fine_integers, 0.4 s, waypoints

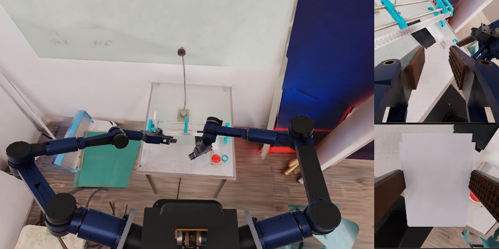R 413 -58 106, 16 8 -98, 47 -88 1, 71. L 460 94 206, 21 -76 -61, -64 -58 50, 30. Camera -89 18 1334, 50 0 -87, 1 -100 1
41322,-5788,10575,-30021,-7521,-2653,7108,46036,9412,20596,21939,-6986,6239,3035

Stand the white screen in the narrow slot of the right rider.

41166,-5686,10508,-29966,-7505,-2612,6830,49353,6579,13551,20513,-1532,6475,3194
